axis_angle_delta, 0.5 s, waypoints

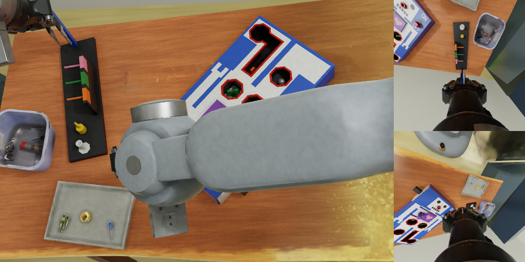R 410 69 84, 29 43 -86, -28 89 35, 5. L 625 233 131, 40 10 -91, -24 97 0, 16. Camera 152 -199 850, 36 21 -91, 8 -98 -19

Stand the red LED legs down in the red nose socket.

right position: 1.8 -5.9 1.8; rotation: -0.53 -0.85 0.02 18.3; gripper: 0.1
